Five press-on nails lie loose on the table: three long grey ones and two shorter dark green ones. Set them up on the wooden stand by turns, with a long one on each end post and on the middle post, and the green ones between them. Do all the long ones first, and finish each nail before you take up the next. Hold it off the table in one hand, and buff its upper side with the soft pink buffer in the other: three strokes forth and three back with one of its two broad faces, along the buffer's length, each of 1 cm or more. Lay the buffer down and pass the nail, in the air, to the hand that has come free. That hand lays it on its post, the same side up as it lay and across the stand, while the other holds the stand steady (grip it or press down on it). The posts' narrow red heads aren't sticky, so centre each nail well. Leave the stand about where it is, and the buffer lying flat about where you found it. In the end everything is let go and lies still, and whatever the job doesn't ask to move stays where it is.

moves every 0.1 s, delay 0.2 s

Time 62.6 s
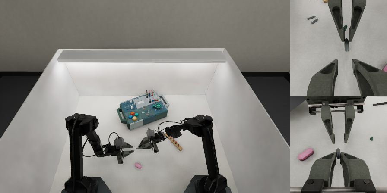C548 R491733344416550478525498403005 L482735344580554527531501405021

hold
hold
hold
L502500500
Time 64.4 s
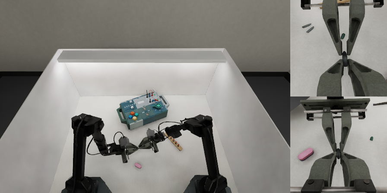C548 R491733344416550477525498403005 L489735345581553525529502404005

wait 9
R500500501500500500514
R500499501500500500514
R500499500500500501510
hold
hold
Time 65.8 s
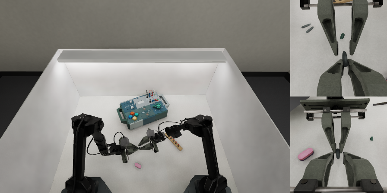C548 R491733344416550477525498403016 L489735345581553525528501404005

hold
hold
R508497502 L500498500
R518493504 L499497500
R536491505500507499500 L513495503500496500496
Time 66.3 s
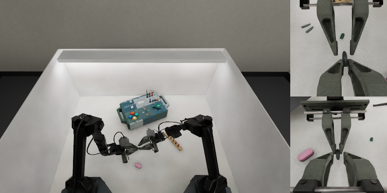C548 R491733344416549477525499403017 L489735345581553525528501404005

R549492504500513498500 L526493507500493500496
R563497503500520497492 L548490509501491500496
R571499501499525497492 L560489516502489500496
R576502499498528497492 L568488518502487500496
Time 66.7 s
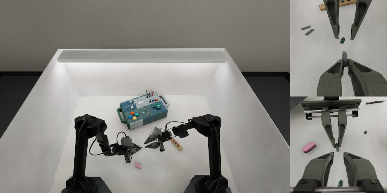C548 R503730347415550486516500401015 L495735346580553528534500406005

R577502498498529497500 L570487520502485499496
R577503497497529497495 L570486520501485499496
R576503495497529497500 L570487520501485499496
R566504494497525497500 L561491518500487500496
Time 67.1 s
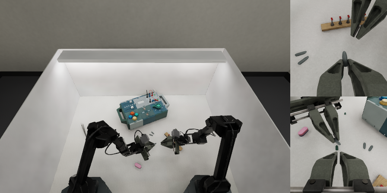C548 R529730350416553515483500401001 L518732352574553540547501412005

R557505494497522498500 L554492516500488499496
R538511494497515499500 L541499513500492499496
R524517493497509500500 L530505513500494499496
R510520493497504501500 L519507512501497499496
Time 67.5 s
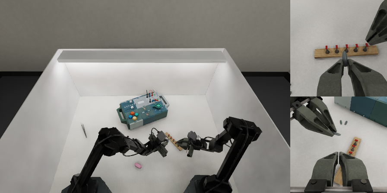C548 R552731352426556539454501411000 L539730357568554550559501420005

R502520491497502501500 L512506510
R499513494 L508501506
R499508495497501501500 L505496505
R499504496 L504493504
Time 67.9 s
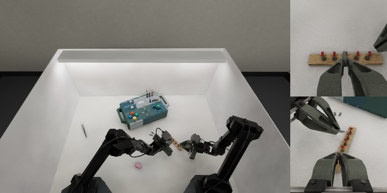C548 R557736351429556542450501414000 L544735360565554553563500422005

R500504496 L504492504
R499504496 L504493503
R499503496 L504492504
R500503497 L504493503
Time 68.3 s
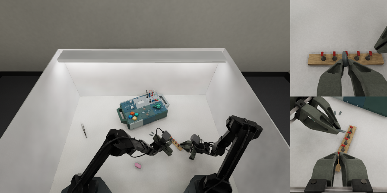C548 R557737351429556542449500414000 L544735360565554553563500422005

R500502498 L502495503
R499501498 L501496501
L501497501
L501497500
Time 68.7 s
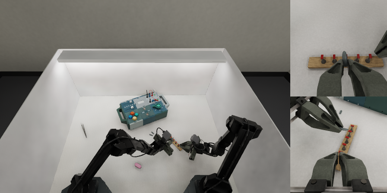C548 R557737350429557542449499414000 L545734360566553553563500422005

L501497501
L501497500
L501497500
L501498501
L500498501
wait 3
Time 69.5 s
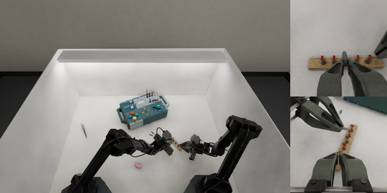C548 R557738350429557542449499414000 L545734361566553553562501422005

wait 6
R501503499
R502505497
R502507496
R502507496
R502507497
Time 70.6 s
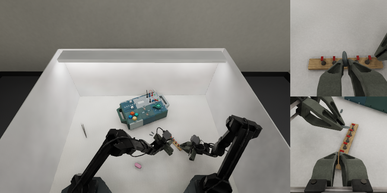C548 R557738349429557541449499414000 L546734361566553553562501422005

R502507496
R502506498
R501505499
R501505500
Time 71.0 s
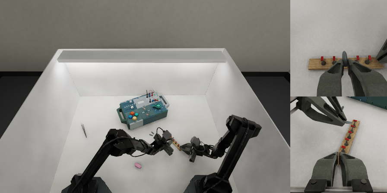C548 R557741348429557541449499414000 L546734361566553553562501422005

R501505501
R501505501
R502505502
R502505502
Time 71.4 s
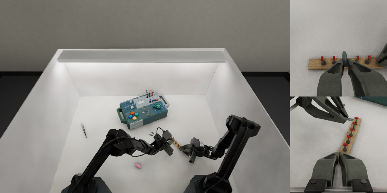C548 R557742347429557541449498414000 L546734361566553553562501422005

R502505503
R500500500500500500500
R500500500
hold
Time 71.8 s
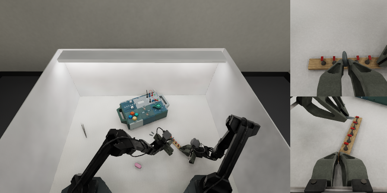C548 R557743347428556541449498414000 L546734361566553553562501422005

hold
R500501500
R501502501
R501502501
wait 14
R501502501
hold
hold
R501502501
hold
hold
hold
hold
L502504501
L504507502
L507510502500501500496
L508513503500502500496
L506513503
L505511504
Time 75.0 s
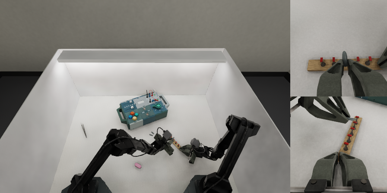C548 R557743347428556541449497414000 L547734361567552553562501421005

L504508502
R501502501 L502507502
L502505502
L502504501
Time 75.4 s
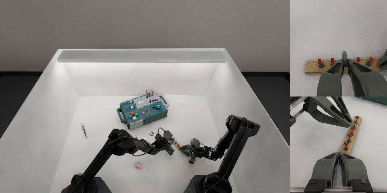C548 R557743347428556541449497414000 L548736362567552552561501421005

L501505500
L501504501
L501503502
L501502501
hold
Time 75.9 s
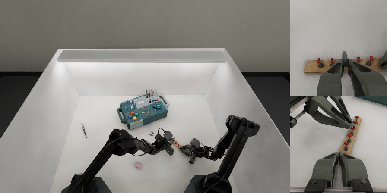C548 R557743347428556541449497414000 L548737362567553552561501421005

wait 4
L501501498
L501501498500501500496
L502500498
R501502500 L501500498
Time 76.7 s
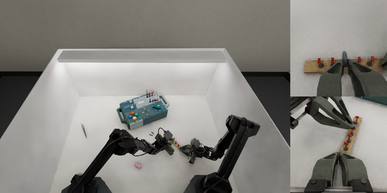C548 R557743347428556541449497414000 L548738362567553552561501421005

L501500498
L501500498
hold
R501502501 L501499498
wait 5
L500500499
L500500500500501500496
hold
hold
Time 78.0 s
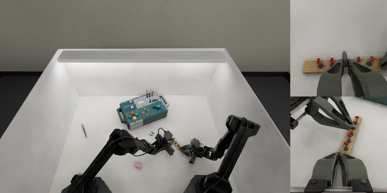C548 R557743347428556541449497414000 L548738362568552552561501420005

hold
hold
hold
hold
hold
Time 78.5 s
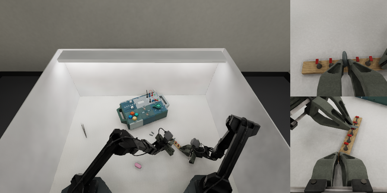C548 R557743347428556541449497414000 L549738362568552551560501420005

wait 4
L499500500499498500496
hold
R501502501
hold
hold
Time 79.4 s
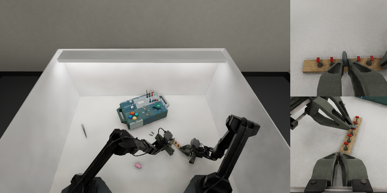C548 R557743347428556541449497414000 L548738362567553552561500421005

hold
hold
hold
hold
hold
